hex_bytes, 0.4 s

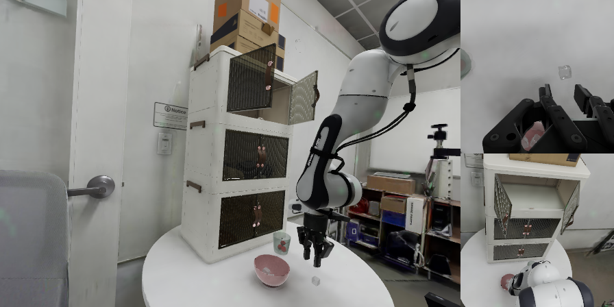R 307 362 628, 0 100 2, 40 2 -92, 38. Camera 442, 0 2 100, 100 -7 0

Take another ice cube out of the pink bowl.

6907707BB7F6800B68934
